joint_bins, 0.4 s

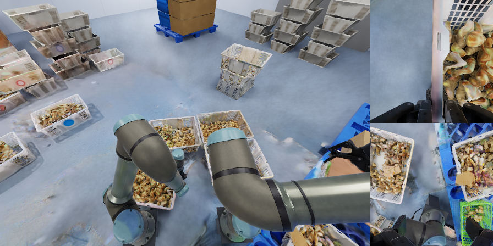R joints -1 -108 84 -56 -94 160, 111 -527 745, -6 19 -98, -94 -34 -1, 88. L joints 39 -60 141 -162 -98 -39, 280 59 169, -20 5 -98, 20 98 1, 15. Camera -41 8 1238, 63 -1 -78, -3 -100 -1

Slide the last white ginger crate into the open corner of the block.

128 128 128 128 128 128 255 127 128 126 130 128 126 1
